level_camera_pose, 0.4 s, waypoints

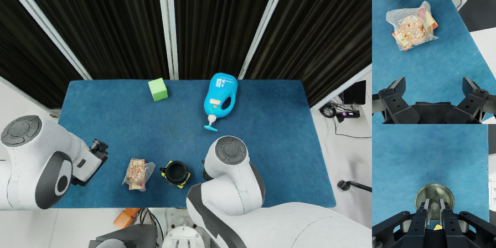R 102 750 121, 1 100 1, -14 1 -99, 13. L -300 667 131, 0 100 0, -55 0 -84, 85. Camera 835, 0 92 39, 100 0 0
R526687280501600501486501401013 L425667283500600500445500416085

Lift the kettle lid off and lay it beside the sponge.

R525697282500600500487500401000
